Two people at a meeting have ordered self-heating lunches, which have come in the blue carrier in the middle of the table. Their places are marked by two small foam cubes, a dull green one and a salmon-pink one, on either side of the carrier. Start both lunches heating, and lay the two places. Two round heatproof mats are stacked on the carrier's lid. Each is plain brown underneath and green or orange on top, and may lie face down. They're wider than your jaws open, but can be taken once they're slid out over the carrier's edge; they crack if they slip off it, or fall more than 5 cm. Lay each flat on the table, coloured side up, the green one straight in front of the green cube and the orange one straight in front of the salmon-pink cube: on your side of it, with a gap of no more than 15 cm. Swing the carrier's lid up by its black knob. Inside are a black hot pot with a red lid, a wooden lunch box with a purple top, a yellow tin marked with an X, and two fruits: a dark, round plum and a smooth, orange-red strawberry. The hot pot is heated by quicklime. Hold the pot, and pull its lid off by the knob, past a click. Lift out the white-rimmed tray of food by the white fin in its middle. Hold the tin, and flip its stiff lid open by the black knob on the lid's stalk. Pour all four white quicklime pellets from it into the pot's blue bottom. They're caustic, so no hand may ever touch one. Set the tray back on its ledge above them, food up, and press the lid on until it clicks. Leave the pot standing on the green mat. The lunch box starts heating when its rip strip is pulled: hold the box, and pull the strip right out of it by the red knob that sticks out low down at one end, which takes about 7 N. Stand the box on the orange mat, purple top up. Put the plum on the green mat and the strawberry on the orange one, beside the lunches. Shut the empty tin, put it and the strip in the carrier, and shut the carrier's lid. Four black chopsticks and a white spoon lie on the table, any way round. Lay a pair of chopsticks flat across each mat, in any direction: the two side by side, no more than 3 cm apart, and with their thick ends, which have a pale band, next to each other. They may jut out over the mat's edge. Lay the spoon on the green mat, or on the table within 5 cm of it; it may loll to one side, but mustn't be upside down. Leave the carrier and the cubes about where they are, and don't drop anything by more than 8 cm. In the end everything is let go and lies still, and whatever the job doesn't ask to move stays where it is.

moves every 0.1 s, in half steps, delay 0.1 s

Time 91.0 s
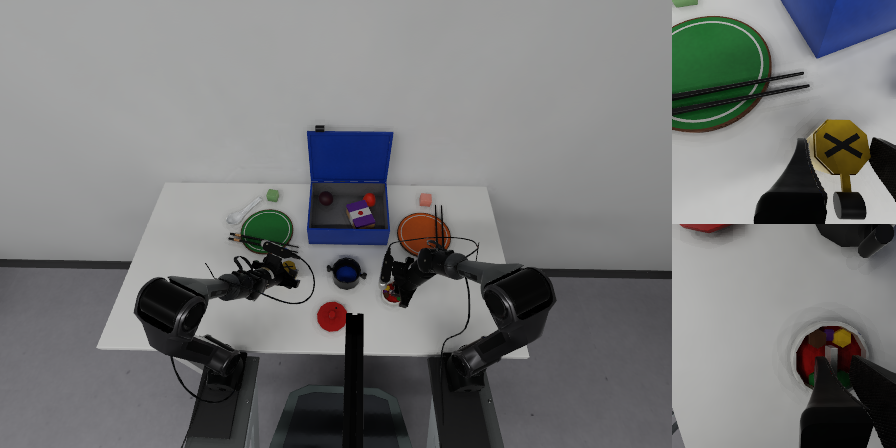C556 R545738348473596507522499597021 L465734363529576558590499456054

R413434518538496513500 L483438463491458461500
R376452529550498522500 L484460465484444449500
R349466542549506536500 L486476471482438441500
R340472552544514548500 L488482475482436438500
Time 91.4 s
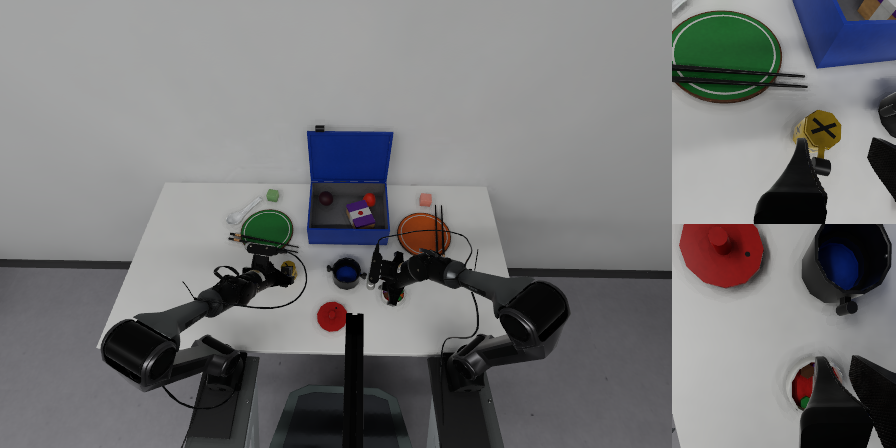C556 R528730351464589528521478595021 L462726358531573561595476481054

R336488540530514555500 L489488477480436438500
R333492531519512561500 L490492478480436438500
R329502521508508565500 L488496479478436439500
R329508517499504570500 L488500479478436439500
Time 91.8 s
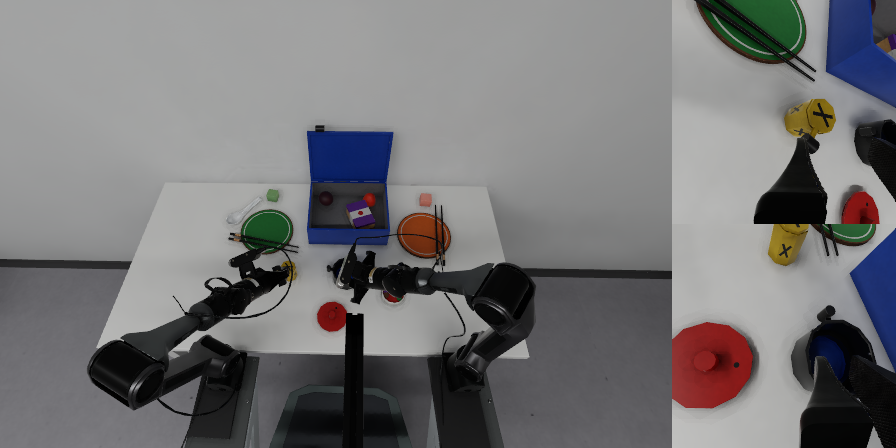C556 R503732357445572542535474590021 L461725353532571563582446519054

R348510513490502566500 L490502483477438441500
R366508513487502561500 L489502485478442443500
R397502510488500551500 L490502487481450451500
R418498506489498541500 L491504489485456458500
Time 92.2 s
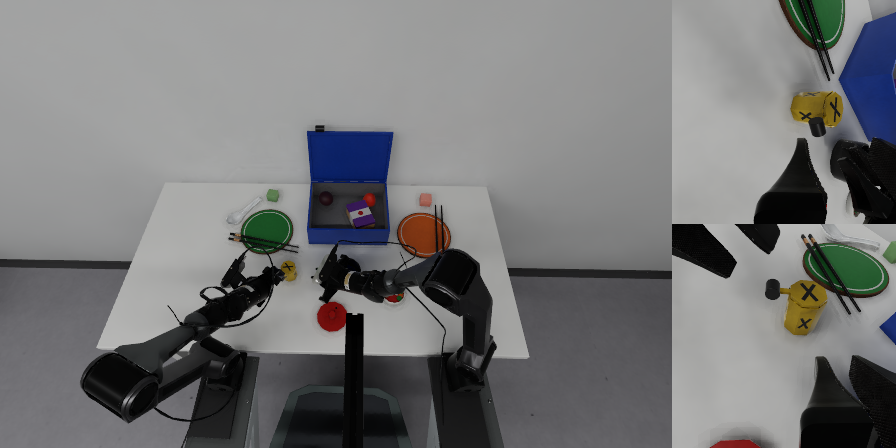C556 R483736360427554541544492589021 L459727350532570564552431550054

R448492503495496526500 L493502492488466468500
R468488500497496515500 L494500494492472475500
R481488499501498509500 L497498499495484484500
R487488501501498506500 L498496501499492491500
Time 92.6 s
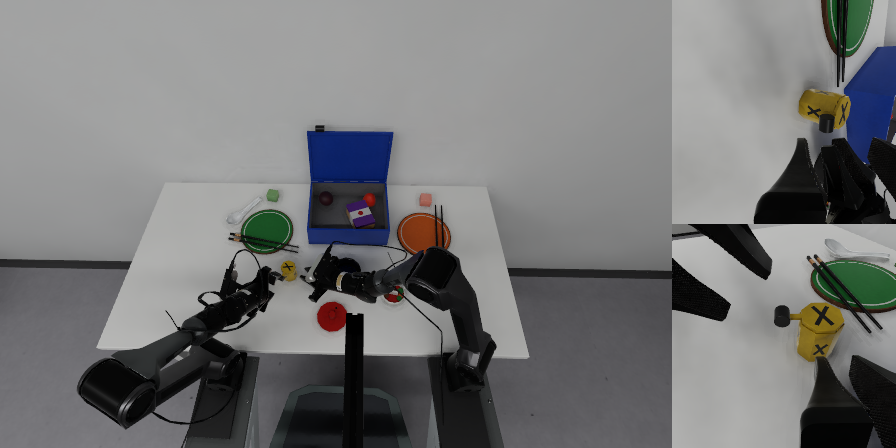C556 R478737360422548539544498590021 L458728348532570564532429563054

R488490500501498506500 L499494503
R488490500 L499494503
R490492499 L499494503
R495494499 L499496503
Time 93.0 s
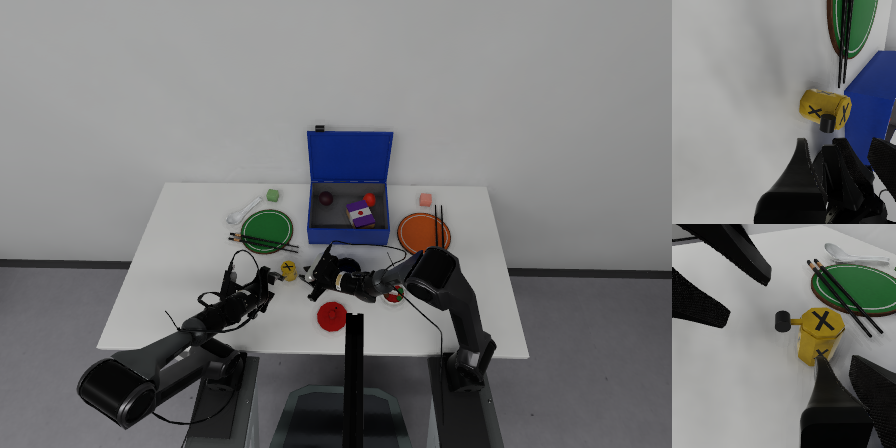C556 R477736361421546539544499590021 L458728348532570564531429563054

R496498498 L499496503
hold
hold
hold
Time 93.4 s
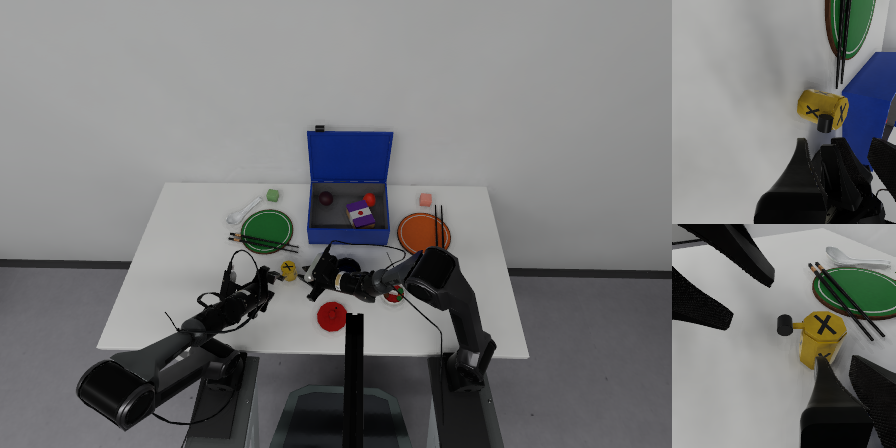C556 R476736360420546539544499590021 L458727349532569565530428563054

hold
hold
L500500500500500500475
L500500500500500500475
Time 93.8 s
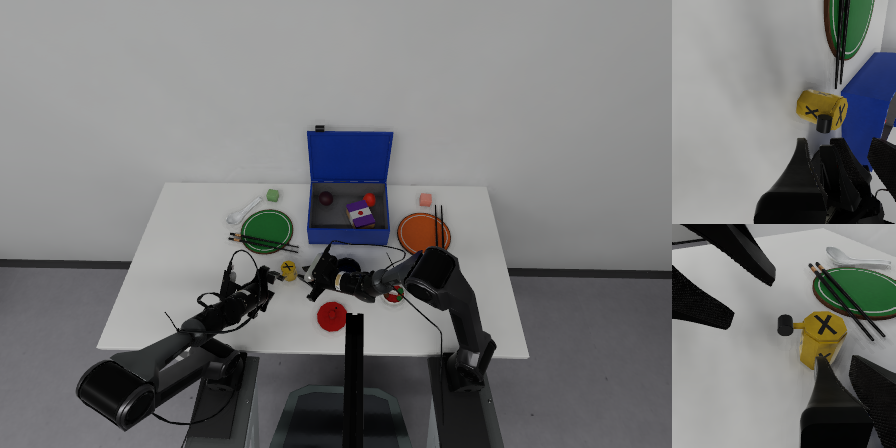C556 R476736360420546539544499590021 L458727349532569565529428563044

L500500500500500500487
hold
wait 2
L505510509
L509518516
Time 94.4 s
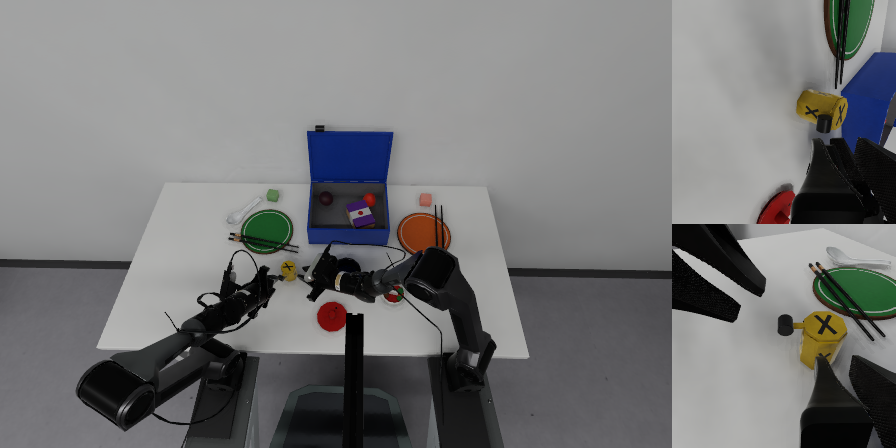C556 R476736360420546539544499590021 L458727349532569565529427562031

L513526527503500501500
L516532535
L519532533
L519530528
